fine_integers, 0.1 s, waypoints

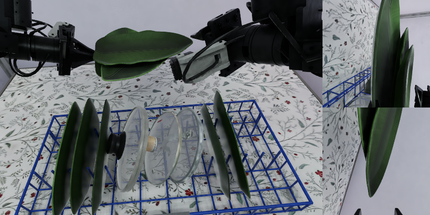R 420 -104 268, 78 48 -40, 28 29 91, 35. L 500 142 206, 31 -87 -39, 2 -40 92, 2. Camera 37 -11 486, 69 -1 -73, -6 -100 -3
42026,-10398,26783,9903,19941,12387,3494,50006,14186,20625,19697,2216,2941,222

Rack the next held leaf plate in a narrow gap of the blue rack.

41837,-10572,26051,10010,20175,12384,3560,50052,14176,20685,19732,2257,2928,0
